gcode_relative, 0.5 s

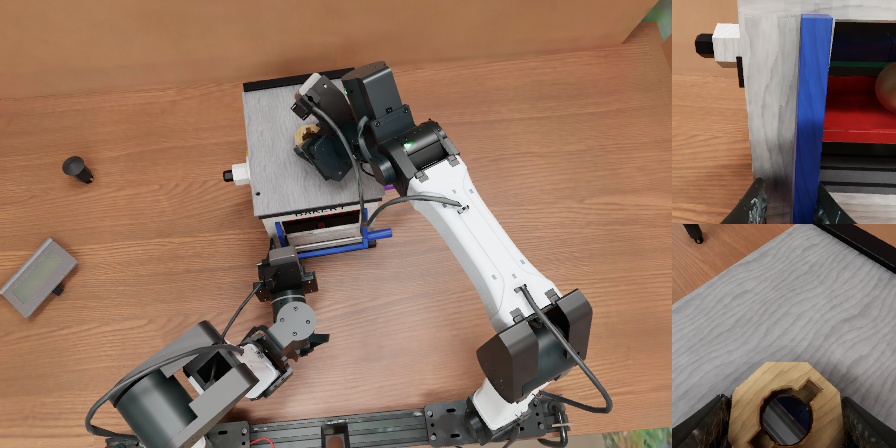R 435 0 274, 46 58 -68, 75 -66 -5, 46. L 319 73 127, 99 9 -12, 9 -100 2, 22. Camera 54 -9 947, 34 -2 -94, -9 -100 -1

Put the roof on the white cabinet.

T1 G91 G1 X3.7 Y0.4 Z-0.6 A-0.1 B-0.7 C0.0 S0.0
